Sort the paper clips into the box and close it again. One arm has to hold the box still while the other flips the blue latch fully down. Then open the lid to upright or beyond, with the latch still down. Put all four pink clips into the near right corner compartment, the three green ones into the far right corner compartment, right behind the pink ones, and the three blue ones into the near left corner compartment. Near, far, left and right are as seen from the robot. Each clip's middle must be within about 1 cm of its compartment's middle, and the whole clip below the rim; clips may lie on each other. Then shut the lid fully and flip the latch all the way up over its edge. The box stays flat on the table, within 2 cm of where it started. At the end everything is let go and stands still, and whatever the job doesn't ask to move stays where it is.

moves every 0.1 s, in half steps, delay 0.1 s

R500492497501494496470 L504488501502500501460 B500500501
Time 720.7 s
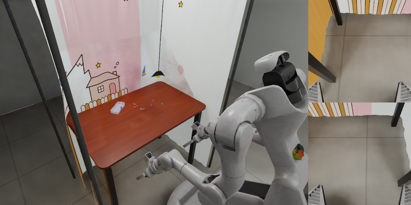C534 R575781517462585536573503568119e647678424 L486780446464584540575501566119e561678348 E500536

R501484496504486493470 L510476504503502503460
R502464491507468483487 L524450505509504505460
R505448488512454474500 L533428505513506509460
R509426492516440466500 L544406507518508510460
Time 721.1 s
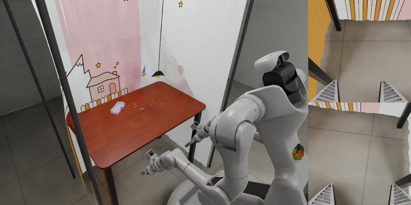C534 R574775513465588532557493582087e653678431 L489769448461580546576500564042e566676343 E500536

R512414492517428462500 L550390509519508512460
R519404503517420462500 L555384513518508513474
R521400513517418462500 L555386516518508513495
R516398512517420462500e516460631 L557392529516508512500
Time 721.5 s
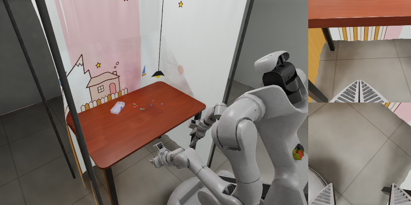C534 R575759511471593524505476597088e664675454 L500745452458569559580498560000e575672332 E500536

R507390477513404458500e510428674 L561398540515508510500
R513370479514388457500e512392710 L563408555510508506500
R523358504516384458500e502350728 L564416567506508505500
R522362530516394466500e490332699 L563428579505508504500
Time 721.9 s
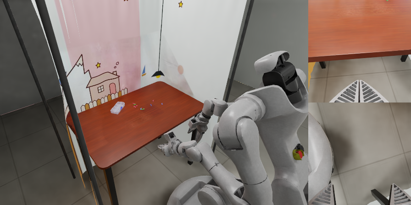C534 R573743499482598511442481579088e666661480 L514726464458562567584498554000e580671332 E500536

R506366532512400474500e478326662 L558434588503508503500
R494374532510400480500e474336621 L551444582502506501500
R482380530507398483500e469346593 L542448574502506501500
R474390533508400485500e466364569 L526464552
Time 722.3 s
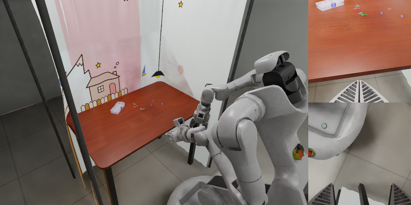C534 R575725496495600504403495523088e662635505 L527714480462560570587498549000e580675342 E500536

R467398538508404491500 L512478532
R468414533505408491500 L505492515
R475430526504408490500e448418529 L502498504
R473436527504408490500
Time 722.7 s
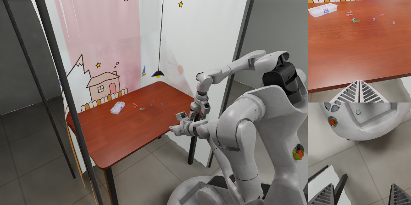C534 R571710499502600504410503456088e654615514 L528712484462560570587498549000e579676348 E500536

R471440527504408490500
R477448523501408487500
R477448523499408489500e417440507
R476448521498406487500e412440500
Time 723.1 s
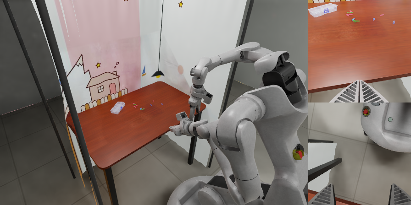C534 R567701501506600506457508410088e640605516 L528712484462560570587498549000e579676348 E500536

R478442528501406487500
R480452520498418487500
R489466512496428486500
R490460518499442489500e447364472
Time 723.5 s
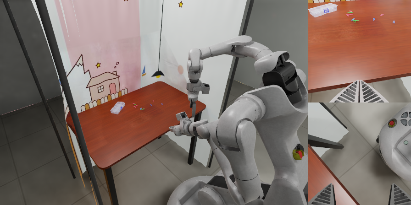C534 R565695502509599507507507400088e627595515 L528712484462560570587499549000e579676348 E500536

R494456522499446489500e461384474
R503460521501460490500e473414479
R507468517502474491500e483442485
R504478511502488494500e492470491
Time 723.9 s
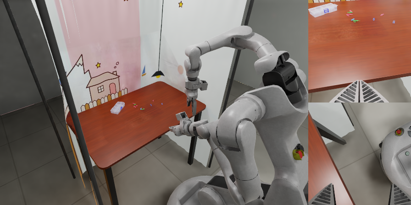C534 R564691504511599509528505404088e622583513 L528712484462560570587499549000e580676348 E500536

R500490506
R502496504
R502496504
R502498504
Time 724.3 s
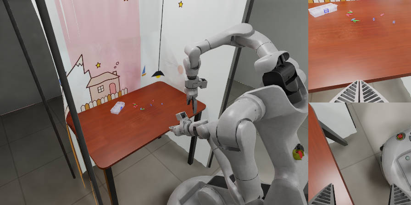C534 R564689505512599509530505405088e621580512 L528712484462560570587499549000e579676348 E500536

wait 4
B505500502
B510500503
B515499504
B519499504
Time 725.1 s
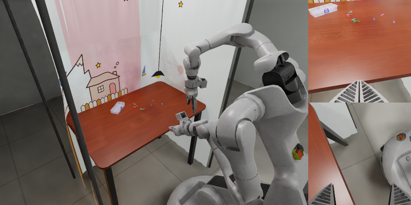C534 R564689506512599510530506405088e620580513 L528712485462560570587499549000e579676349 E500536

B521499505
B521499505
B521499505
B521499505
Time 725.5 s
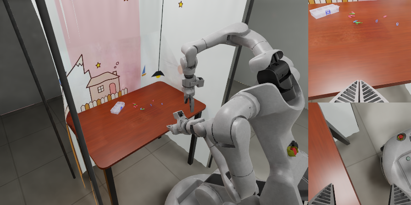C534 R559689509512599510531506405088e616580516 L524712488461560570587499550000e576676353 E500536

B521498505
B522498505
B522498505
B522498505
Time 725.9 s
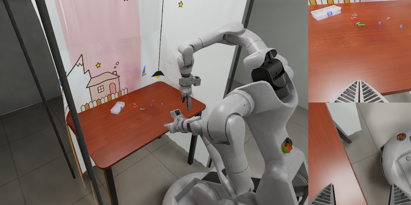C534 R555689512512599510532506405088e611580520 L519712491460560569586499551000e573676356 E500536

B522498505
B521498505
B521498505
B521498505
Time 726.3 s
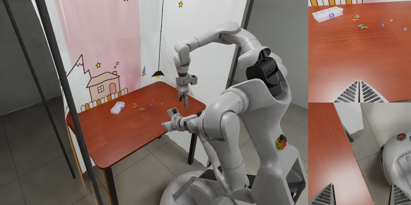C534 R551689516512599510533506406088e607580524 L515712494460560569586499552000e570676360 E500536

B521498505
B521498506
B522498505
B522498505
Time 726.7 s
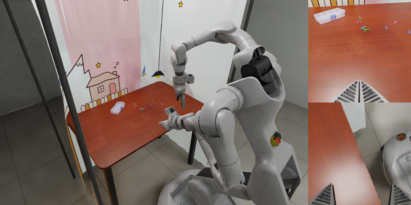C534 R546689519511599510534506406088e602580528 L511712497459560568585499553000e568676363 E500536

B522498505
B521498505
B521498505
B521498505
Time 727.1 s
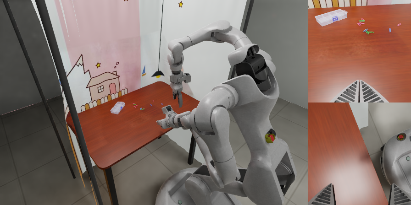C534 R542689522511599510535506406088e598580532 L507712500458560568585499553000e565676367 E500536

B521498505
B521498505
B521498505
B522498505
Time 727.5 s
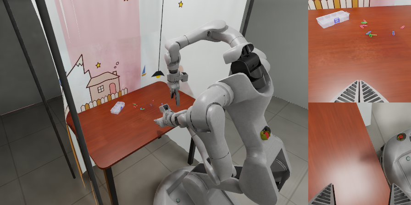C534 R537689526511599510535506407088e593580536 L503712503457560568584499554000e562676371 E500536

B522498505
B522499505
B522499505
B521499505
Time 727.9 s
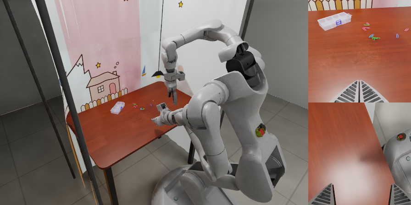C534 R533689529511599510536506407088e589580540 L498712506457560567583499555000e559676374 E500536

B521499505
B521499505
B521499505
B521499505
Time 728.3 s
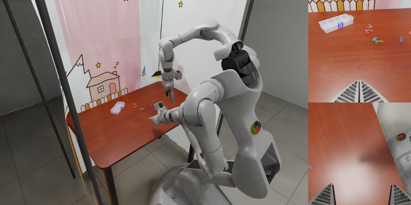C534 R529689532511599511537506407088e584580544 L494712509456560567583499556000e556676378 E500536

B522500506
B522500505
B522500505
B522500505
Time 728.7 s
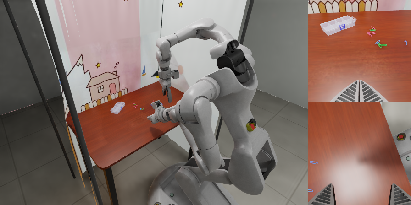C534 R524689536511599511538506408088e580580548 L490712512455560566582499557000e553676381 E500536

B521500505
B521501505
B521501505
B521501505
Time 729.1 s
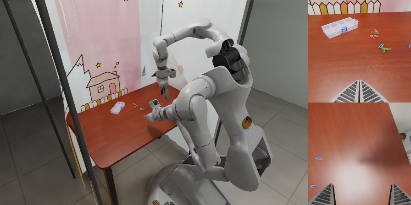C534 R520689539511599511539506408088e575580551 L486712514455560566582499558000e550676385 E500536

B522501506
B522500506
B522500505
B522500505
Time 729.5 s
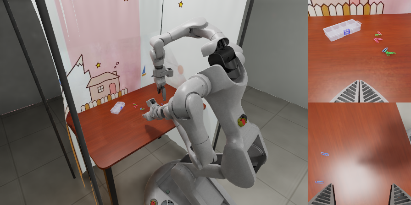C534 R515689542511599511540506409088e570580555 L481712517454560565581499558000e547676388 E500536

B522501505
B522501505
B522501505
B521501505
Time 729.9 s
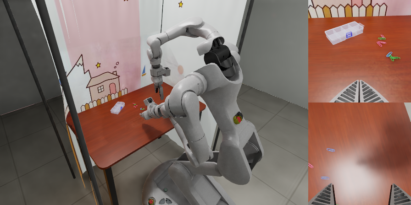C534 R510689545511599511541506409088e565580558 L477712520453560565581499559000e544676391 E500536

B521500505
B521500505
B521500505
B522501505
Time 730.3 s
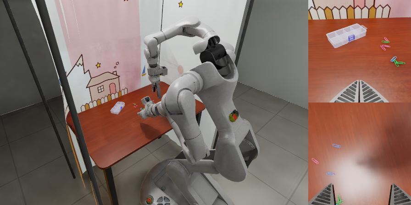C534 R506689548510599511542506409088e560580562 L473712522453560564580499560000e541676395 E500536

B522501505
B522501505
B522501505
B522500505
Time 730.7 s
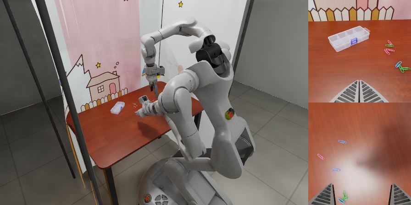C534 R501689551510599511543506410088e556580565 L468712525452560564579499561000e538676398 E500536

B522500505
B522500505
B521501505
B521501505
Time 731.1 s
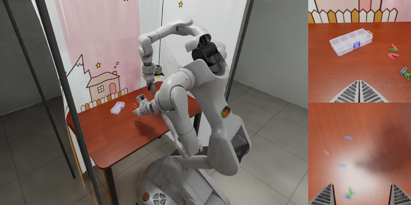C534 R496689554510599511544506410088e551580569 L464712528451560563579499562000e535676401 E500536

B521501505
B522501505
B522500505
B522500505
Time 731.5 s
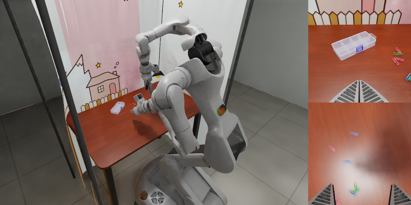C534 R491689557510599511545506411088e546580572 L459712530451560563578499562000e531676405 E500536

B522500505
B522500505
B522501505
B522501506
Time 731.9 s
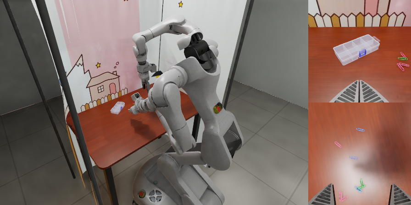C534 R487689559510599511546506411088e541580576 L455712533450560562578499563000e528676408 E500536

B522501506
B521500505
B521500505
B521500505
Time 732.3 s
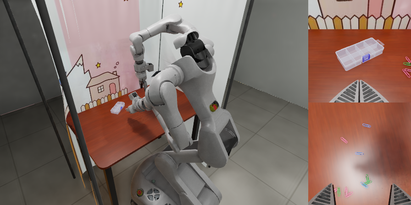C534 R482689562510599512546506412088e536580579 L450712535450560562577499564000e525676411 E500536

B521500505
B522501505
B522501505
B522501505
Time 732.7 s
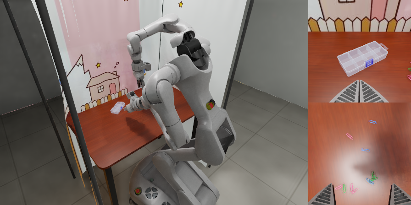C534 R477689565510599512547506412088e531580582 L446712537449560561576499565000e522676414 E500536

B522501505
B522500505
B522500505
B522500505
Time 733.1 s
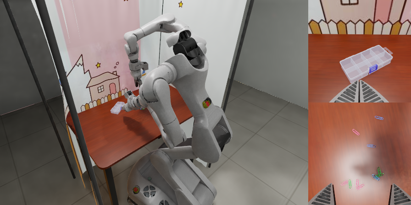C534 R472689567510599512548506413088e526580585 L441712540448560561576499566000e518676417 E500536

B517500504
B512501503
B507501501
hold
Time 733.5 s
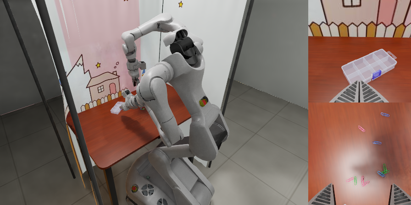C534 R469689570510599512549506413088e522580588 L438712542448560561575499566000e516676419 E500536

hold
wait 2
L498500504e495502504
L495502516500498500500e488504514
L494502532502494499500e482506526
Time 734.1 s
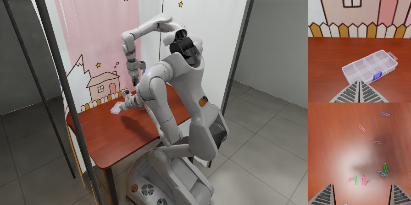C534 R468689570510599512549506413088e522580588 L437712543447560560575499567000e514677422 E500536

L491502544503492500500e479508538
L488500551503490500500e475508546
L491500554502488499500e468506554
L491498554502486499500e466504558
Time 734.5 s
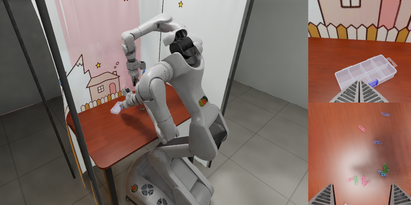C534 R468689570510599512549506413088e522580588 L436714552444561556569498572000e510678429 E500536

L492498549499486498500e467502557
L496500541499488498500e470500553
L497498532499490498500e474498545
L497500522497492500500e479496536
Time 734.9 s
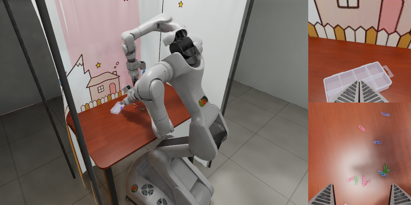C534 R468689570510599512549506413088e522580588 L435715559440563550562498578000e504678439 E500536

L499496516e486498525
L500496510e494498512
L500498503
hold
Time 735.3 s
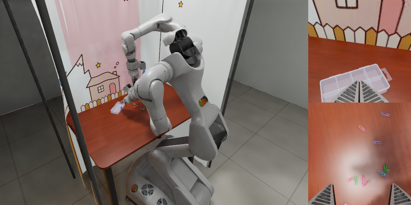C534 R468689570510599512549506413088e522581588 L435715561439563548561499579000e502678442 E500536

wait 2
R490506500497494502500
R483512500495488504500
R466532495490474507500e509502506
R445548494486462511500e514494505 Le513498508
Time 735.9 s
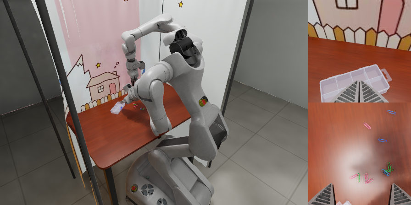C534 R465693571506599510557505418088e524582589 L435715561439563548561499579000e503678443 E500536

R418556497485446516500 L498504501499492498500e524494519
R400566497485436524500 L497512500498486497500
R401574491485432524500 L490520503499474498500
R407578492488434524500 L482526503500466500500
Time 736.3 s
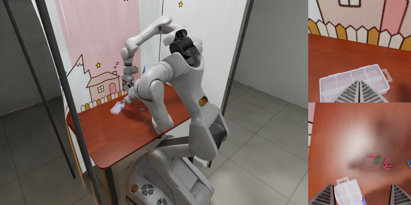C534 R446705574488599501586511450088e526586591 L433717561435564541552499585000e506676447 E500536

R430580493492452519500 L490520507502472499500
R454582489493470510500 L492510506501482502500
R477566490495486504500 L492502503501492502500
R494550489 L494498502
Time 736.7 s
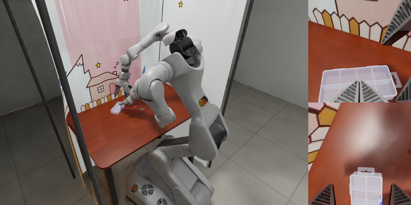C534 R435718574479597493594518472088e525595591 L432721562430564532540498592000e509674453 E500536

R500528493 L496496501
R501514492 L497496502
R501506494 L496496501
R501504494
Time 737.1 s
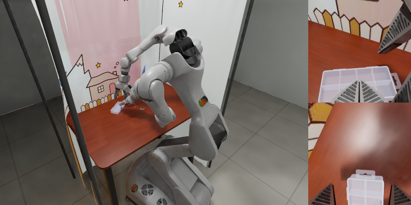C534 R435721574479598493594518472088e524598591 L432720562430564532540498592000e509674454 E500536

R501504494
R501504494
R499502496
hold
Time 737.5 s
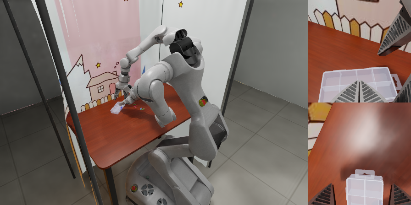C534 R435722574479598492594518472088e524599591 L432720562430564532540498592000e509674454 E500536

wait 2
R500508500 L500500500500500500504
R500518500
R502524499
R503526498
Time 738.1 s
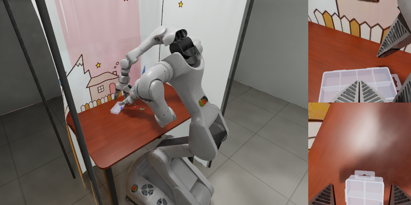C534 R434725573479597492594518472088e523600590 L432720562430564532540498592000e509674454 E500536

R503518498
R504508499
R501502502502500499494
R501500502502500499494
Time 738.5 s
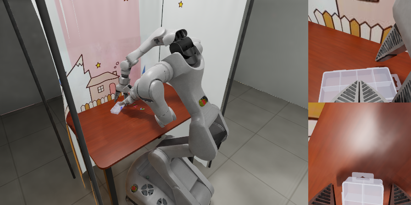C534 R434727573479597492594518472086e523602590 L432720562430564532540498592000e509674454 E500536

R502500503502500499488
R504502505502500499488
R504500505502500499488
R502500503500500500488
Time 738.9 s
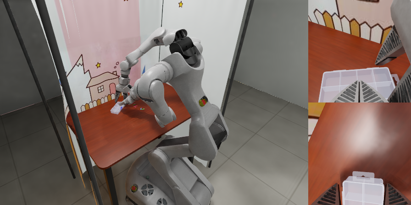C534 R434727573479598492594518472067e522602590 L432720562430564532540498592000e509674454 E500536

R502500503500500500488
R501500502500500500488
R502500499500500500494
R502500499500500500494
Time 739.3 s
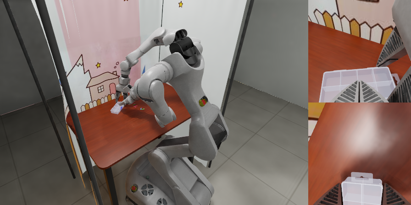C534 R435727573479598493594518472063e523602590 L432720562430564532540498592000e509674454 E500536

R500500500500500500494
R500500500500500500504
L502508499
L502516499
L505518496
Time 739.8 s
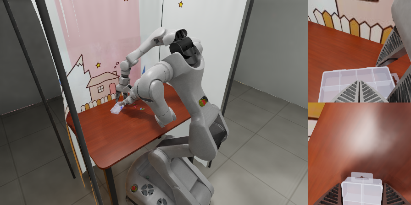C534 R435727573479598493594518472063e523602590 L432721562430564532540498592000e509674453 E500536

L509516496
L518512494
L525506494
L527510490
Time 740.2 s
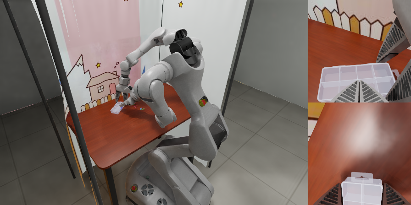C534 R435727573479598493594518472063e523602590 L434722561429563532540498592000e510674452 E500536

L526516488
L522520489e520498493
L517522492e518498494
L515524496
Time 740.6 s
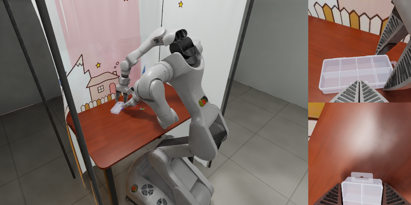C534 R435727573479598493594518472063e523602590 L437725560429563532540498592000e513674451 E500536

L508520497
L503512498
L503508498
L503504498
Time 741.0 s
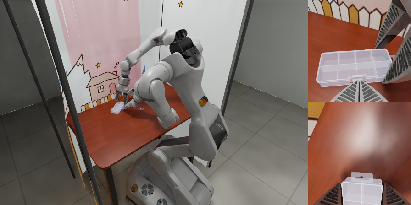C534 R435727573479598493594518472064e523602590 L438727560430563532540498592000e514674450 E500536

L502504496
L502504496
L502502499
L502502499
hold
R500498500498500494500
R500496500496500488500
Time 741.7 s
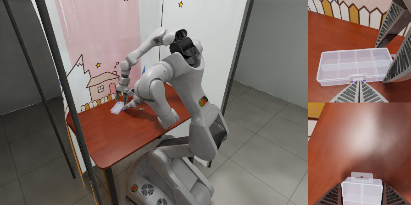C534 R435726574481598492595516472064e521602589 L438728560429563532540498592000e514674450 E500536

R498494497495500484500
R498494494494500482500 L502504496
R498496494493500480500 L502506496
R497496492493500480500 L502506496
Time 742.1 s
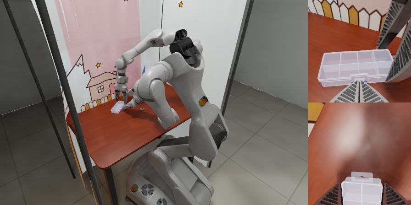C534 R435725574494599489596502472063e515605584 L438727560429563532540497592000e514674450 E500536

R494498492495500484500 L502506496
R494500489495500486500 L500504497
R496500488495500494500e472510473
R496502488e485492486
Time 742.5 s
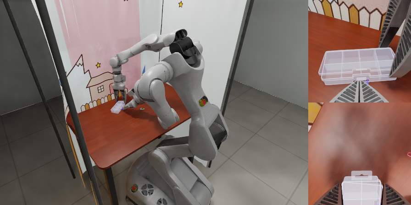C534 R435724575504599486595492471063e509610579 L438728559429563532539498592000e514674450 E500536

R500500500500500500500 L500500500 B500500500
R500500500500500500500
hold
hold
